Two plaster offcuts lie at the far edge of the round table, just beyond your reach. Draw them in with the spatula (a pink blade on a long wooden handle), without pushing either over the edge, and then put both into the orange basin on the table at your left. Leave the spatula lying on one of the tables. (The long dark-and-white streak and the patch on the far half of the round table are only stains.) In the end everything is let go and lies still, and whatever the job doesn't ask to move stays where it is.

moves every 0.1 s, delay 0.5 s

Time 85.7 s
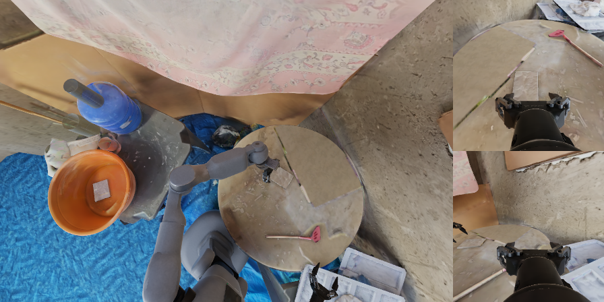C580 R624748150558529577579504439102e517716030 L572774261548583470447500415101e453692251

L506506501
L504506502
L505506501
L505506500
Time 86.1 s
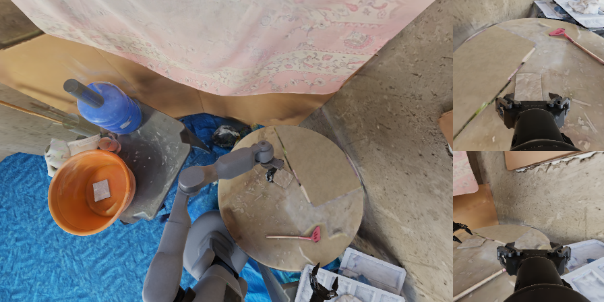C580 R624748150558529577579504439102e517716030 L577777262546583469445499417101e462693250

L505506500
L503504501
L501502501
hold
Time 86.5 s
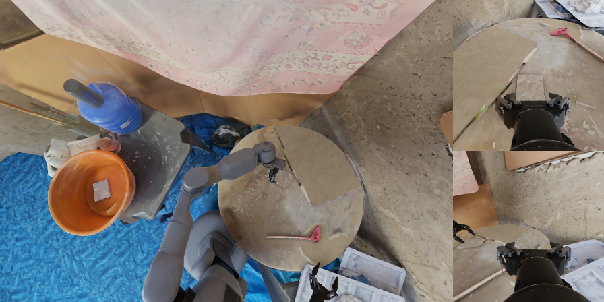C580 R624748150558529577579504439102e517716030 L579779262546583469444499417101e465693249

hold
hold
L499503498
L499506497
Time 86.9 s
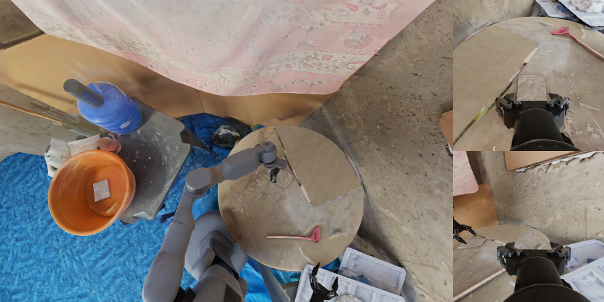C580 R624748150558529577579504439102e517716030 L581781262546583469445499417101e467694248

L498506497
L499506499
L500506500
L500507500
L500507500
L500507500
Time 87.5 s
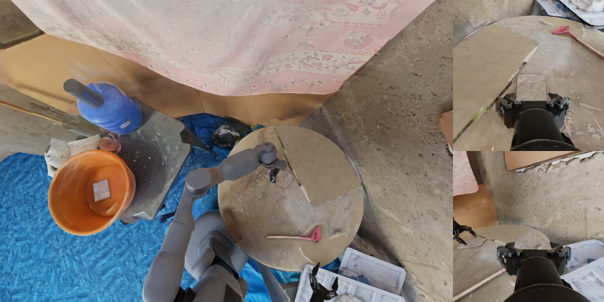C580 R624748150558529577579504439102e517716030 L581783261546583469444499417101e467695248

L500507500
L499507500
L500507500
L500507501
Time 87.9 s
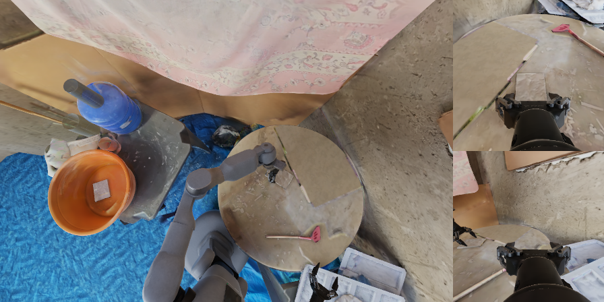C580 R624748150558529577579504439102e517716030 L581785261546583469444499417101e468696247

L500507500
L499507501
L499508501
L498507500
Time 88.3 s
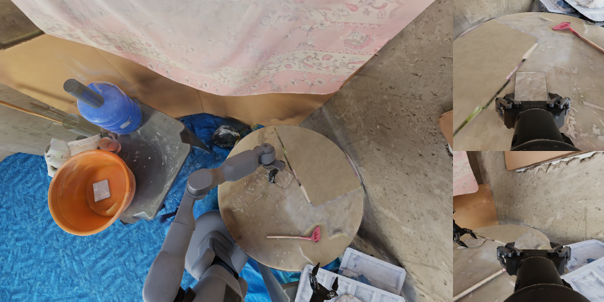C580 R624748150558529577579504439102e517716030 L581788261546583469444499417101e469697247

L500500500500500500500
hold
L499500500
hold
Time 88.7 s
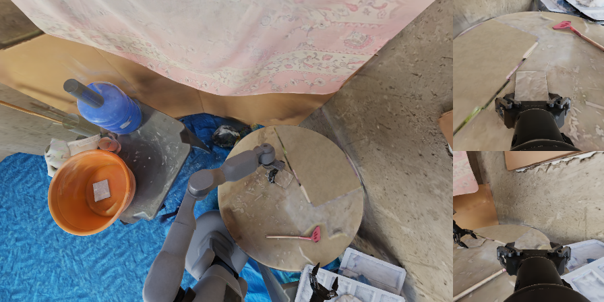C580 R624748150558529577579504439102e517716030 L581789261546583468444500417102e469698246

L499499500500500500460
L500499500500500500460
L498487502500497500460
L498474502500493500460
L494461502500487499460
L492454499500484498490
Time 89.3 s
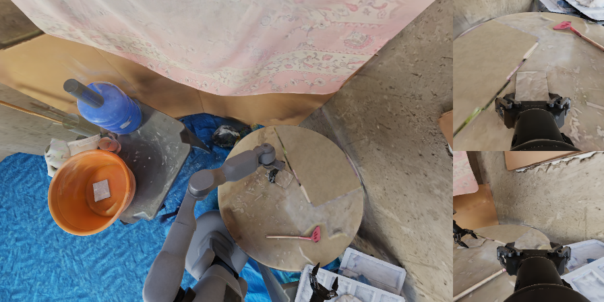C580 R624748150558529577579504439102e517716030 L582788261547582468444500417098e469697246

L480460497500483499490
L473466495500483499490
L468469495500484499490
L467469497500484498490
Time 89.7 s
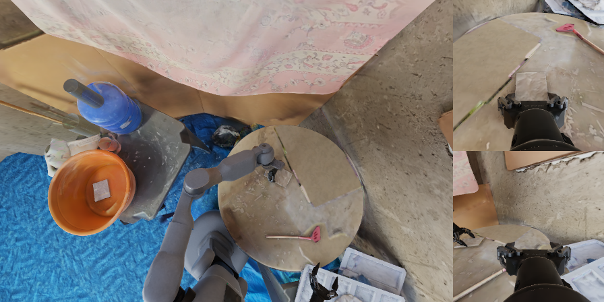C580 R624748150558529577579504439102e517716030 L579784263548583473452499412094e463696248

L462471502502483500490
L460474500501482501490e461447500
L463473497501483500490e464457495
L463471500501483500490
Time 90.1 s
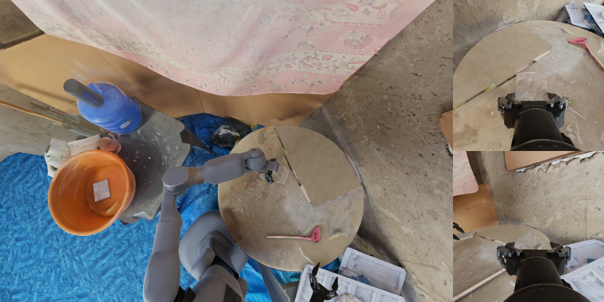C580 R624748150558529577579504439102e517716030 L570770264554583486478498402094e443692251

L463472500500483500490
L464471499500483499490
L464472500501483499490
L464472500501483500490
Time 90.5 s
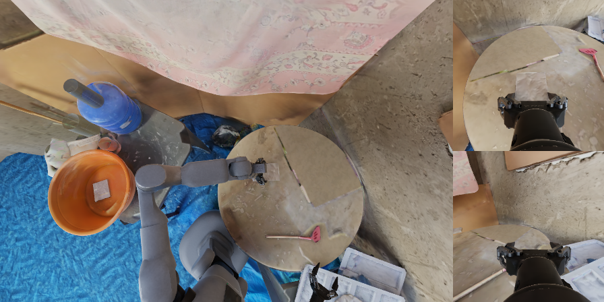C580 R624748150558529577579504439102e517716030 L554759267556583503506499400094e426671252

L466472500500482499490
L466471501500482499490
L465471502501482499490
L466468503501482499490
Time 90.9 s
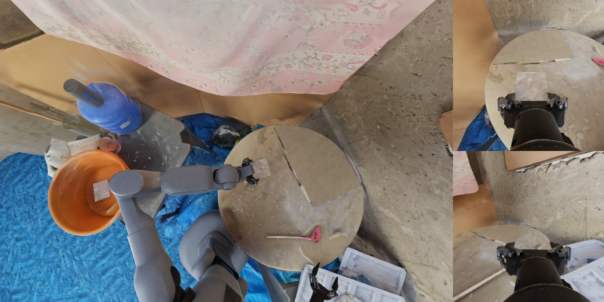C580 R624748150558529577579504439102e517716030 L538749269553583518533499406094e410663247

L469473502501484499490
L472475504502486499490
L471481503501486499490
L471482504501485499490
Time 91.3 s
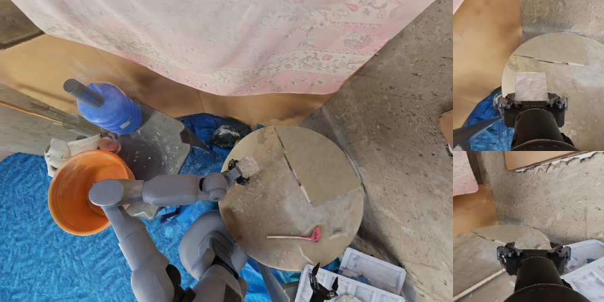C580 R624748150558529577579504439102e517716030 L521740270545584531558499419094e398662240

L469487504501487499490
L468489504501489499490
L468493504500490499490
L469495505501491499490
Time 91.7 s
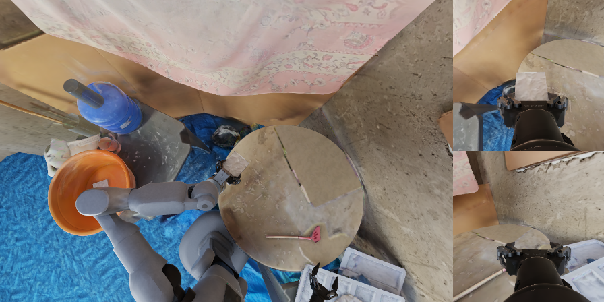C580 R624748150558529577579504439102e517716030 L507731271536584542576500435094e390663233

L467498506501490499490
L468499505501490499490
L468499505501491499490
L466500505501491500490
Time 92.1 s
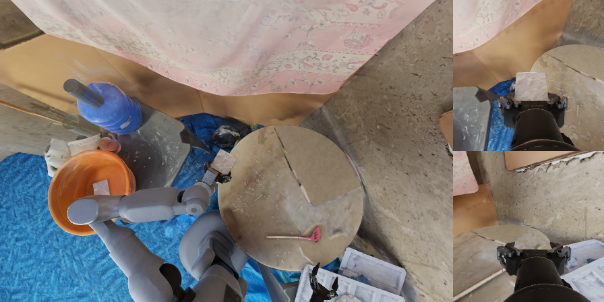C580 R624748150558529577579504439102e517716030 L494728273528584547586500449094e383665227

L466501505500490500490
L467501504500490499490e486496475
L466501505501490499490e486491473
L466501505501491500490
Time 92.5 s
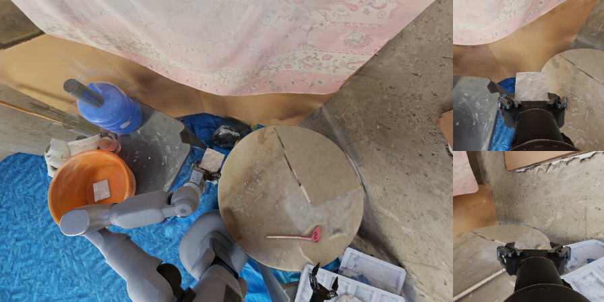C580 R624748150558529577579504439102e517716030 L479728275521583551593499463094e375669216

L467501503500491500490
L466501503501490500490
L466501503501490500490e491487476
L466502501500490500490e492481475
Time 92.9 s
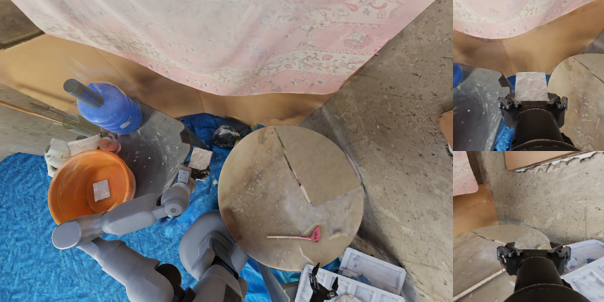C580 R624748150558529577579504439102e517716030 L466729276514584553597499475094e370670207

L464501500500489500490
L465501500501490500490
L465501499501492500490
L465502498500494500490e495481469
